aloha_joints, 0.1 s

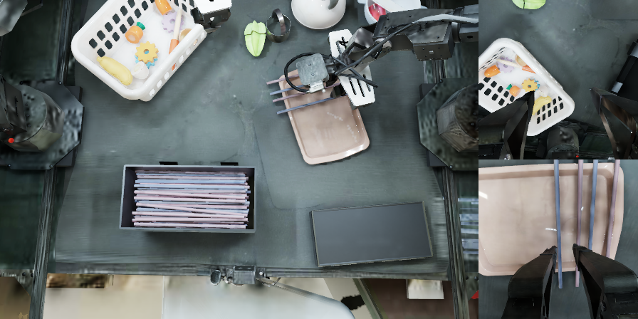R joints -17 -9 44 8 42 -38, 64 -178 65, -3 22 -98, 96 28 3, 16. L joints 16 16 -33 0 106 -1, 116 65 280, 1 0 -100, -96 -27 -1, 61. Camera -250 -8 838, 21 3 -98, 1 -100 -3
[0.275, 0.287, -0.573, -0.001, 1.853, -0.015, 0.99, -0.298, -0.149, 0.771, 0.139, 0.735, -0.655, 0.26]

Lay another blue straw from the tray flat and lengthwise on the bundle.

[0.275, 0.287, -0.573, -0.001, 1.853, -0.015, 0.99, -0.303, -0.111, 0.784, 0.142, 0.736, -0.654, 0.27]
